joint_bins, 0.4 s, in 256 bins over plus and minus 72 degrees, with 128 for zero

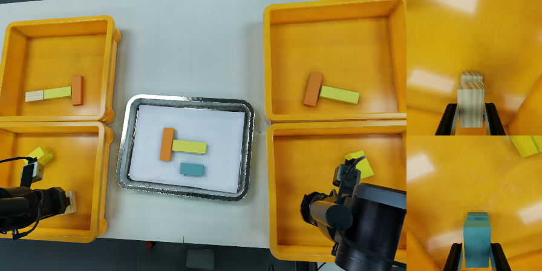R joints -17 -92 64 -127 -30 39 2, 94 -369 46, -1 0 -100, -34 -94 0, 29. L joints -21 82 -65 -137 24 60 -8, 88 285 51, 0 0 -100, 30 -96 -1, 29. Camera 154 -198 720, 17 16 -97, 3 -99 -15

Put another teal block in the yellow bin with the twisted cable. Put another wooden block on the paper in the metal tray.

118 120 118 122 100 135 141 0 112 109 140 118 147 163 104 0
